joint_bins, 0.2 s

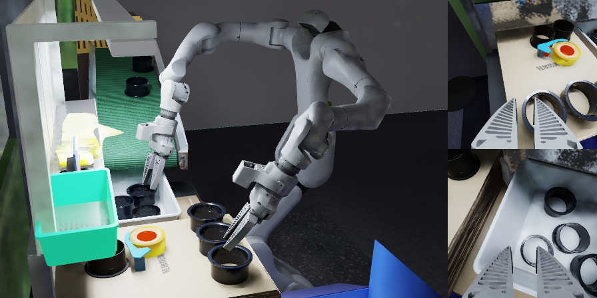R joints 10 -17 -117 -73 147 -33 -42, 622 2 196, 33 10 -94, 26 -97 -1, 48. L joints 70 74 1 -71 -23 47 -63, 538 593 269, 51 -21 -83, -34 -94 3, 35. Camera 944 1695 945, -31 -89 -34, -94 33 0

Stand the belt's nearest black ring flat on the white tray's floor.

done
